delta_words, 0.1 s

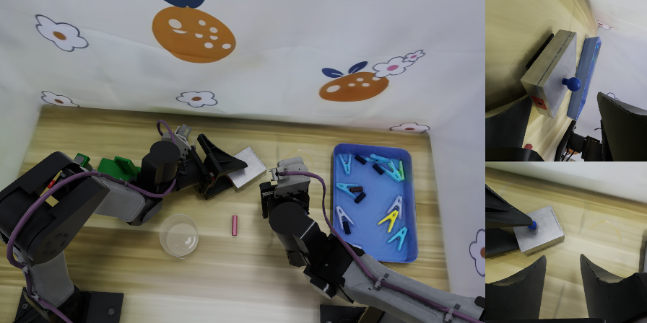R 79 752 251, -20 37 91, 97 -2 22, 41. L -8 818 301, 80 39 46, 32 -92 21, 78. Camera 862, 1 93 37, 100 -1 0

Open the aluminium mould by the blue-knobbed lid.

R left 29 down 15 away 8 cw 1 close 1 L left 24 up 16 near 14 tipaway 0 close 1
